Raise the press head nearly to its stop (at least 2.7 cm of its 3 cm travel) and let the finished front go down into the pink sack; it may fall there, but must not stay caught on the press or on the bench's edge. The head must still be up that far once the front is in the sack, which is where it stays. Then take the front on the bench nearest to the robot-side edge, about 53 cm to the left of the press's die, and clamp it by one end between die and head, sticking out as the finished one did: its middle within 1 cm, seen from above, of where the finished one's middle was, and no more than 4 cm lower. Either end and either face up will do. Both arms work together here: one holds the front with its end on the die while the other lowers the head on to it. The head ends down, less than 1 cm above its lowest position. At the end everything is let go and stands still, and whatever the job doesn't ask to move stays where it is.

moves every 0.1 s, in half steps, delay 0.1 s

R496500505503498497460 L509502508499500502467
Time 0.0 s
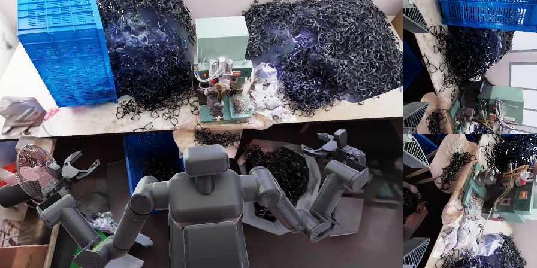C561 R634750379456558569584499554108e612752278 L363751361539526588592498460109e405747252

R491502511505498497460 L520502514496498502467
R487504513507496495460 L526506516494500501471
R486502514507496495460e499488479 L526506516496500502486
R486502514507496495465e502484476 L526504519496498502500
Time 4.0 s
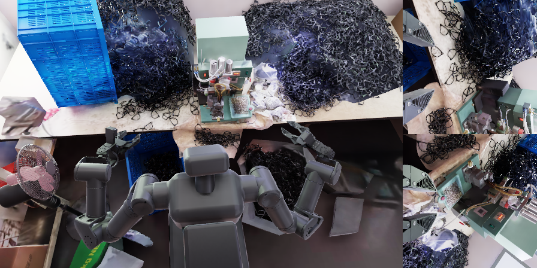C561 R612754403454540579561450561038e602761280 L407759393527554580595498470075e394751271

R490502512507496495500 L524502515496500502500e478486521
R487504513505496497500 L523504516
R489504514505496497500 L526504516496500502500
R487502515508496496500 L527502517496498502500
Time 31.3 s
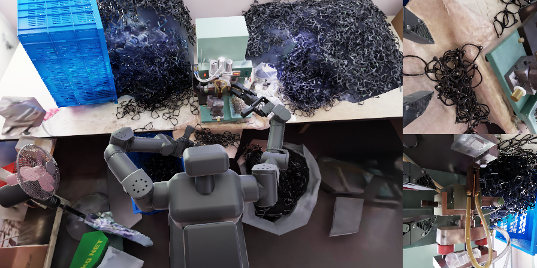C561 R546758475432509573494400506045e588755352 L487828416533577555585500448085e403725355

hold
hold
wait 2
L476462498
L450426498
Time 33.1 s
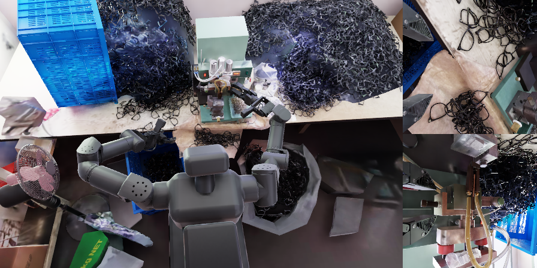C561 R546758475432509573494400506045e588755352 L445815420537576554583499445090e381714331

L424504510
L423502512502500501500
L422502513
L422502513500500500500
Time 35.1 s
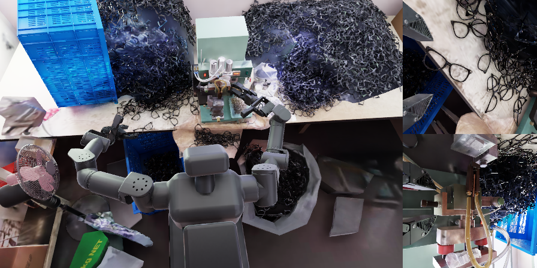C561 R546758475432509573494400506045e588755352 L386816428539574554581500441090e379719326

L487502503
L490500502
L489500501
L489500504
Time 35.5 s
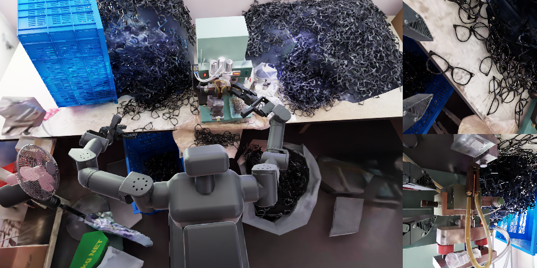C561 R546758475432509573494400506045e588755352 L383817428539574554581500441090e380720326

L493500502
hold
hold
hold
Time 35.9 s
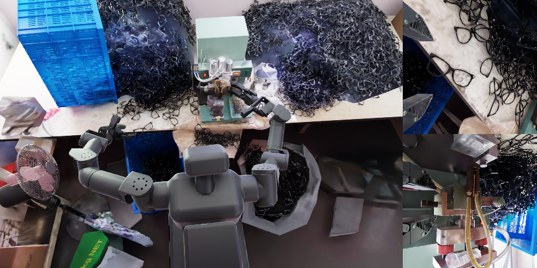C561 R546758475432509573494400506045e588755352 L382817429539574554581500441090e381721328

hold
L511524515
L521548528
L527560530
L519554524
L510534513
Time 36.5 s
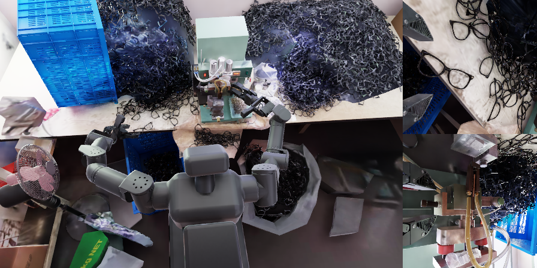C561 R546758475432509573494400506045e588755352 L386825434540574554581500441090e386727334

L507530511
L504530511
L508526506
L505520504499502502500
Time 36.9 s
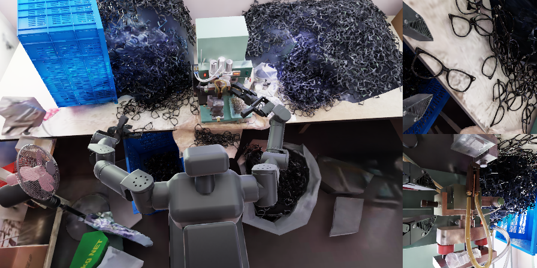C561 R546758475432509573494400506045e588755352 L388831436540574554581500441090e391733338

L505516507
L509518505
L504512501
L504506498500502500500
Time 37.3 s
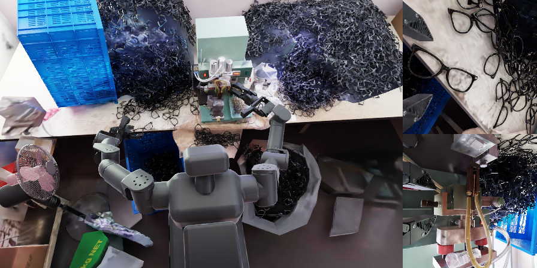C561 R546758475432509573494400506045e588755352 L389834437540574554580500440090e394736341

L508502499500504500500
L511502496500506500500
L512502495
L509502492500504500500
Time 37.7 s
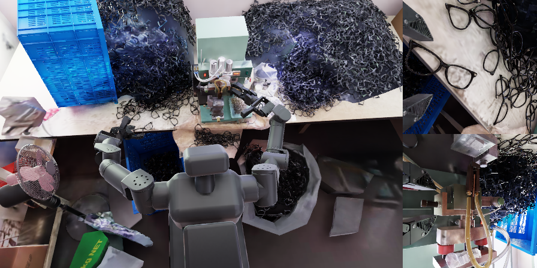C561 R546758475432509573494400506045e588755352 L391834437542574553579500438090e395737341

L505502494
hold
hold
hold
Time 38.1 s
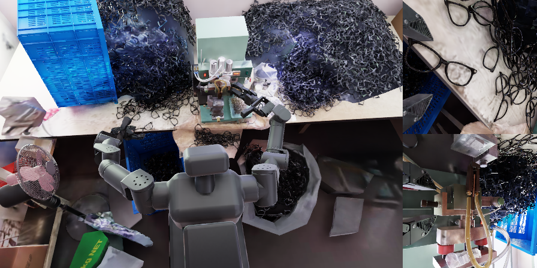C561 R546758475432509573494400506045e588755352 L392835436542574553578500437090e395736340

hold
L501502498499502502460
L500500500499502502460
L502498501500500500460
L499500502500500500472
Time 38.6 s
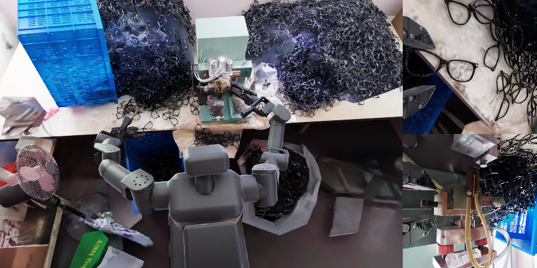C561 R546758475432509573494400506045e588755352 L392835436543574552577500437059e395736341

L498500499500500500485
L500500500500500500491
L500500500500500500492
L500500500500500500492
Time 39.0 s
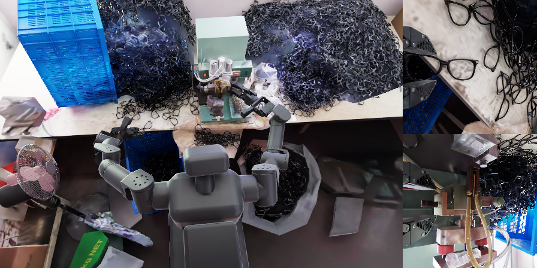C561 R546758475432509573494400506045e588755352 L392835436542574552578500437046e394736340

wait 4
L492464491
L485428480
L489404478503498500490
L512404479501496498490
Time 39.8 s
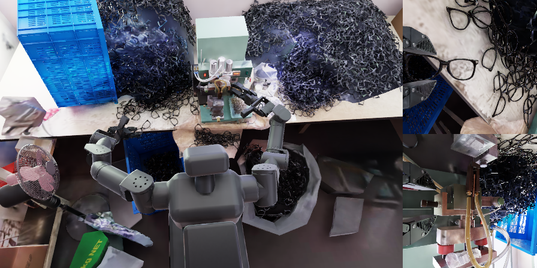C561 R546758475432509573494400506045e588755352 L390827433542575552578500438046e387728335

L555418478501492498490
L583428480501488498490
L595446479500492497490
L580454488501492498490e487490466
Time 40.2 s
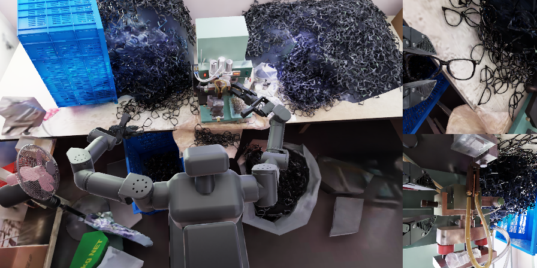C561 R546758475432509573494400506045e588755352 L400813428537575554583500444046e377716323

L570462487501490498490e492496472
L546476491
L544478490498496499490
L550472489497490500490
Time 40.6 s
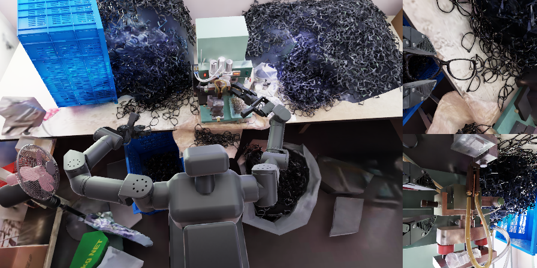C561 R546758475432509573494400506045e588755352 L411807425534575556586499449046e376714318

L571462489501492498490
L543474494
L542478493500496500490
L550474489497490500490
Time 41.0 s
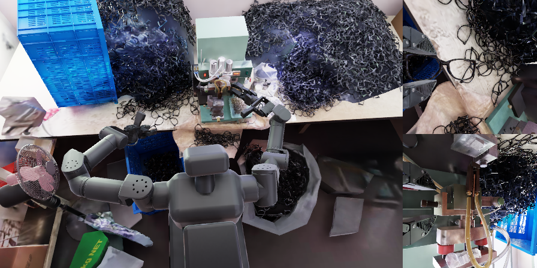C561 R546758475432509573494400506045e588755352 L421802423531575558589499454046e375713317

L574466488500492497490
L545478496
L545482496500496500490
L555478493499490502490
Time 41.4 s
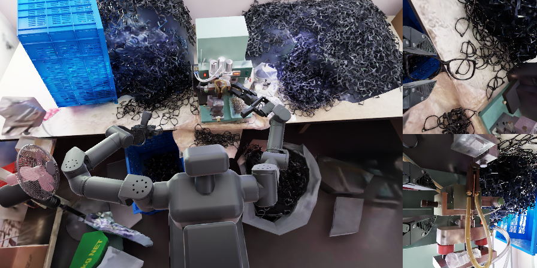C561 R546758475432509573494400506045e588755352 L431798422528576559591498459046e376712319

L579470492501492498490e509516520
L548480495e505516509
L548488492498494499490
L556486494497490500490
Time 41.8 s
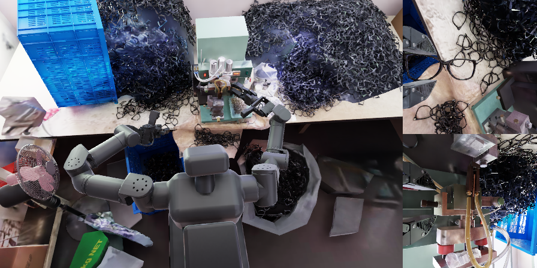C561 R546758475432509573494400506045e588755352 L441793420524576561594499465046e377714322

L580478494500492497490
L548484498
L548488498498496499490
L557488500500490500490
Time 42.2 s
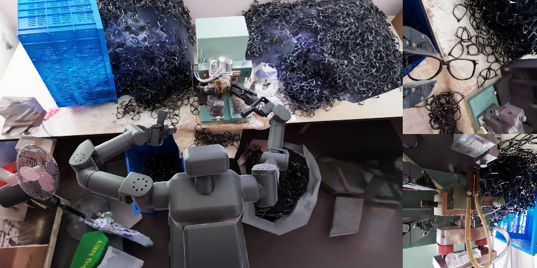C561 R546758475432509573494400506045e588755352 L452791419520577561596498470046e380716328

L580482501501492498490
L549492497
L548492501498494499490e524528527
L557492503498488499490e535538539
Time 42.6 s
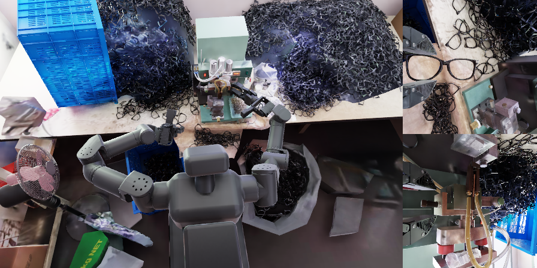C561 R546758475432509573494400506045e588755352 L463788419516577562597499476046e384719336

L582490500498492496490
L547494500
L547494502500494500490
L557494506500488500490
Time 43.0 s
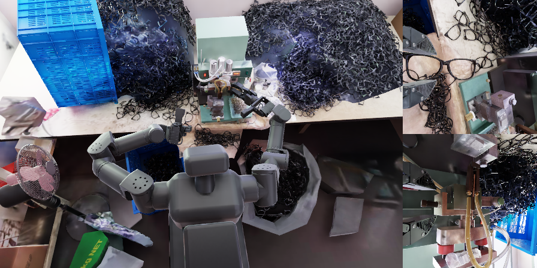C561 R546758475432509573494400506045e588755352 L474787420513577562598498482046e392725343

L581496502498490499490
L546500504
L547498502498496499490
L556498504498490499490
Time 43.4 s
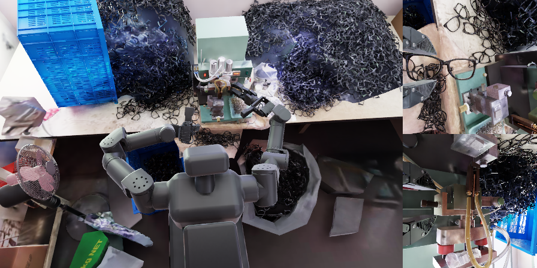C561 R546758475432509573494400506045e588755352 L486786420509577563599498488046e401729351

L578496502498490499490
L546500501498494499490
L546500501498494499490
L556500504497490500490
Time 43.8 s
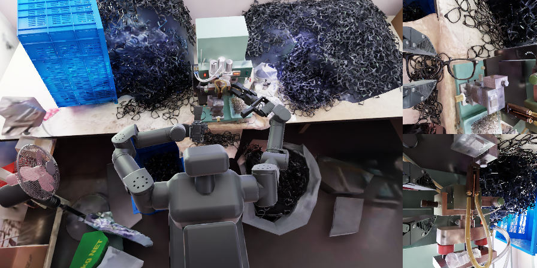C561 R546758475432509573494400506045e588755352 L497785421506578563600498494046e412732358

L580496501498490499490
L544498503498494499490
L544502513500496500490e545484524
L548504524499494502490e557478529
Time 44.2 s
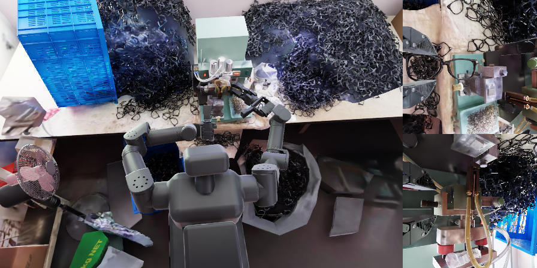C561 R546758475432509573494400506045e588755352 L508784422503578562600497499046e423733363

L558500521500496500490
L533500517
L524504517
L522504521e529472516
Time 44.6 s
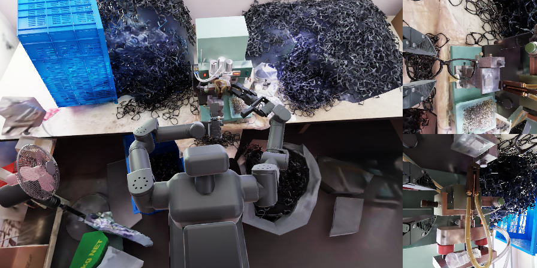C561 R546758475432509573494400506045e588755352 L517784426501578562600497502046e433731366

L522504518e526466516
L513500519
L511502515
L510502510
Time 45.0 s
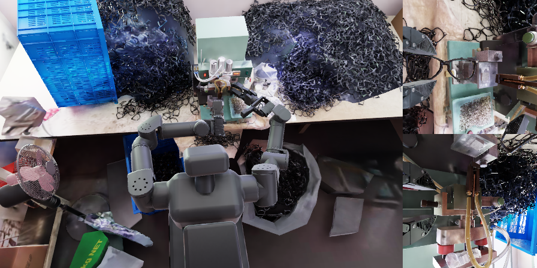C561 R546758475432509573494400506045e588755352 L521785429501578562600497502046e437727369

L508502509e514478509
L508502509e514474509
L505498512
L507500511
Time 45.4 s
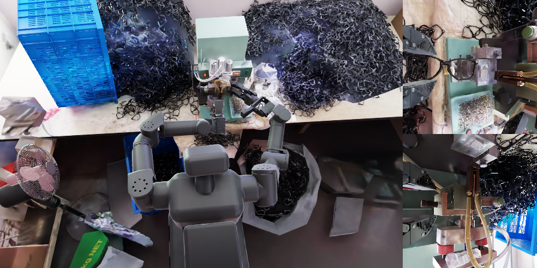C561 R546758475432509573494400506045e588755352 L523786431501579562600497502046e440724370

L505502507
hold
Le505488504
Le503488503
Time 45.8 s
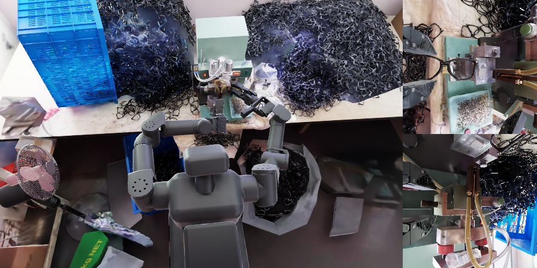C561 R546758475432509573494400506045e588755352 L524786432501579562600497502046e441723370

hold
hold
hold
L499502520
L499504536502500501490
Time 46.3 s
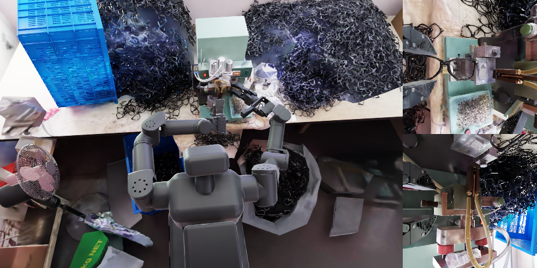C561 R546758475432509573494400506045e588755352 L524786432501578562600497501046e441722370

L493504533
L495504525
L495504525
L497504523
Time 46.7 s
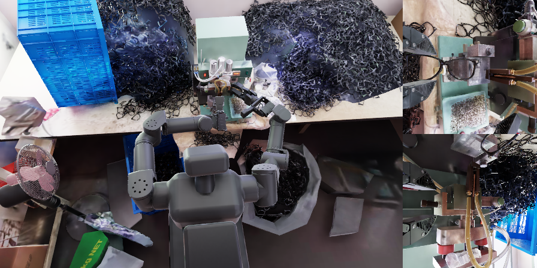C561 R546758475432509573494400506045e588755352 L524787438501578563600498501046e443721371

L498504519
L499504514502500501490
L498502509
L499504507
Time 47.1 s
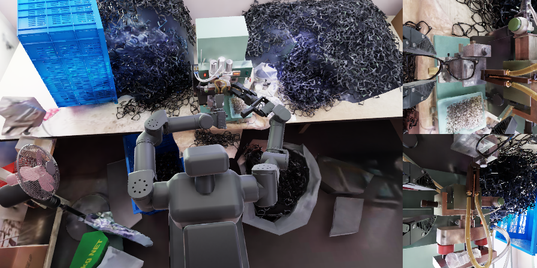C561 R546758475432509573494400506045e588755352 L523787441501578563600498502046e444721371

L498506509
L498508509
L498510509
L498508506
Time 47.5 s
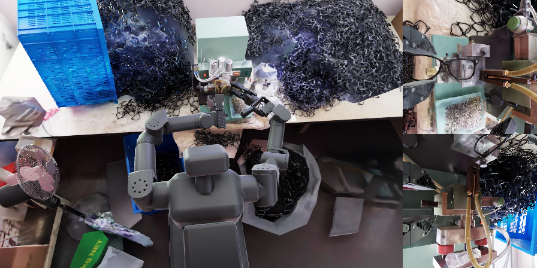C561 R546758475432509573494400506045e588755352 L523788443501577563600498502046e445721371

L497504503
hold
hold
hold
R500510500500500500481
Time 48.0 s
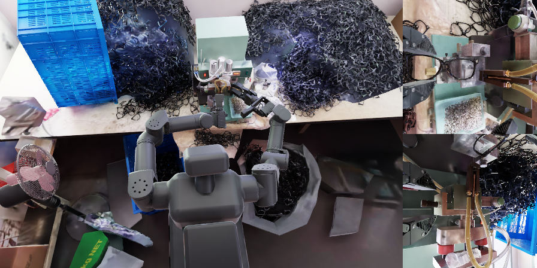C561 R546758475432509573494400506045e588755352 L523789443501577563600498502046e445721371

R500518500500500500481
R501526498498500499485
R503518500498500499494
R501516498
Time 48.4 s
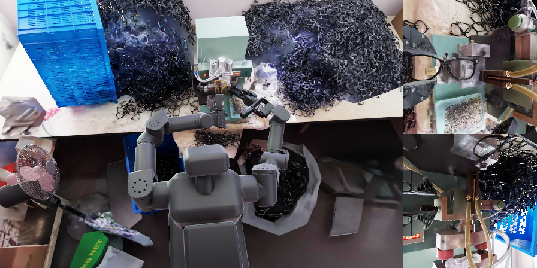C561 R546760475432508573494400506027e588755351 L523789443500577563600498502046e445721371

R500520500
R500526500
R501530498
R501530498
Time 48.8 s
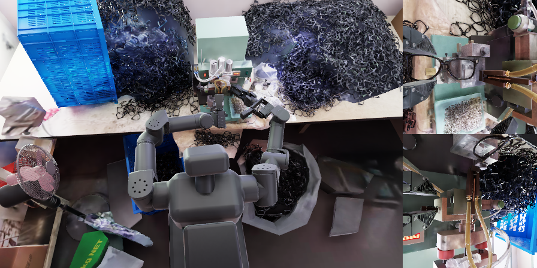C561 R546761475432506573496400505027e588755352 L523789443500577563600498502046e445721371

R501530498
R501532498
R501532498
R501530498
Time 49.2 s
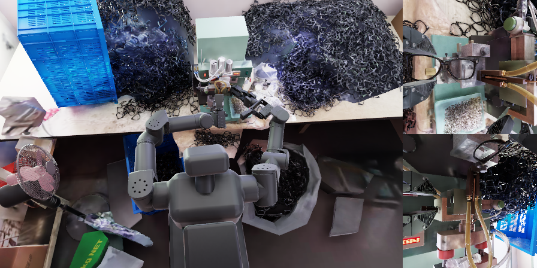C561 R546763475432506573496400505027e588755352 L523789443500577563600498502046e445721371

R501530498
R501530498
R501528498
R501528498
